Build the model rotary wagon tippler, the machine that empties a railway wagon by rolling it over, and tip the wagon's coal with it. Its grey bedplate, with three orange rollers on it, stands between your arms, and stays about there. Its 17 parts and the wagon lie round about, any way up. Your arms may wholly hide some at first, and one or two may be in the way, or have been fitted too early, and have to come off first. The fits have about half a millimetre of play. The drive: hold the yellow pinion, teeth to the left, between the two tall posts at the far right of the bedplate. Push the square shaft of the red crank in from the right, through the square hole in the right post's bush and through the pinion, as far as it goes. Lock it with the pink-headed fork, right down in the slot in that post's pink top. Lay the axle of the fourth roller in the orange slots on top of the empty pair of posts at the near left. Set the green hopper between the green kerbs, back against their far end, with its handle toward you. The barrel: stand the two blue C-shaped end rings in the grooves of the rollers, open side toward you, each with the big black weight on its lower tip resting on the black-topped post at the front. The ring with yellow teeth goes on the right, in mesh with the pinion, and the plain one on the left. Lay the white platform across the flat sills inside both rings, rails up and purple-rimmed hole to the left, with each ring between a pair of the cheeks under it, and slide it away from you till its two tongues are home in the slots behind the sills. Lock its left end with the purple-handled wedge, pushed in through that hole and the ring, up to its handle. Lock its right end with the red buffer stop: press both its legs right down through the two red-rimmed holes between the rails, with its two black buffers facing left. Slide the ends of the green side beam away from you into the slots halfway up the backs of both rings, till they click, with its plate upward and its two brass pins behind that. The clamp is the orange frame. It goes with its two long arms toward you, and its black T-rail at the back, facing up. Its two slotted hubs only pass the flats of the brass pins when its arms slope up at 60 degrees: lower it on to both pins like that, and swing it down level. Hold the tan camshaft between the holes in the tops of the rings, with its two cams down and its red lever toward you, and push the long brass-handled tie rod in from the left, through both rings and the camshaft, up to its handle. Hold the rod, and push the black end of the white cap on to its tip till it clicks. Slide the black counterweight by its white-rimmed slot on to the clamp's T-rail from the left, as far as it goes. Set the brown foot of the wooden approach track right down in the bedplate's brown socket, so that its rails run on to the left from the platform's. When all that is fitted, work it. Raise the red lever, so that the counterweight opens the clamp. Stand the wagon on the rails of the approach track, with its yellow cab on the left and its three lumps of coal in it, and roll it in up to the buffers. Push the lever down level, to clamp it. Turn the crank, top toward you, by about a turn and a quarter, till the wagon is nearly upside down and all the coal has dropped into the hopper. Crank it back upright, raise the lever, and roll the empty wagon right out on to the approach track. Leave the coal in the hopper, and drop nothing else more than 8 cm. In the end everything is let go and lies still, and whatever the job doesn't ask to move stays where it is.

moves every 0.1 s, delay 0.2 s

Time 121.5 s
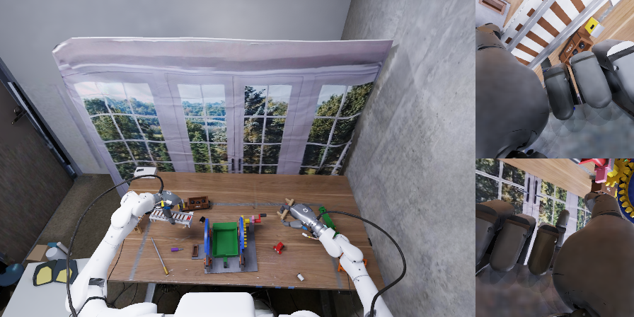C545 R555770416452581533504539408027e611736289 L428759407488597480517522596061e373731315

L520491485496501501490
L521491486497502500490e497484507
L525491481495500500490e497481510
L529490477495500501490
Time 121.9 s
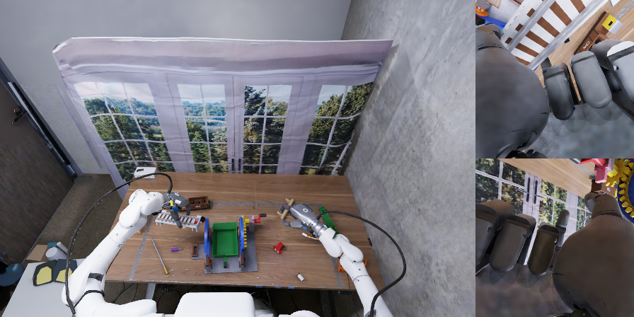C545 R555770416452581533504539408027e611736289 L437754400487595472516529594061e372725319

L520494484497501501490
L521496485497501500490
L525496481495500500490e503485515
L531496475493501501490e503476518
